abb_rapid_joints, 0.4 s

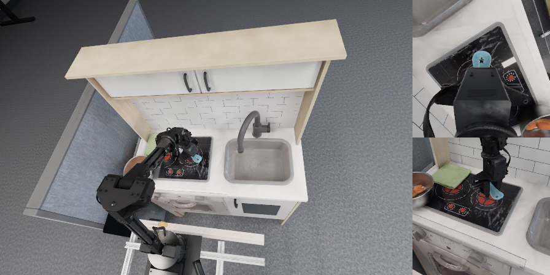R joints -1 14 22 -1 57 116, 310 -17 66, 0 0 -100, -88 47 0, 22. Camera 9 -250 746, 47 24 -85, 14 -97 -19
MoveAbsJ [-1.0,14.3,21.6,-0.8,56.6,115.7], vmax, fine, tool0;
g_MoveTo 21.6;

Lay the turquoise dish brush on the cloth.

MoveAbsJ [8.5,17.9,16.5,-0.2,58.8,128.3], vmax, fine, tool0;
g_MoveTo 0.0;
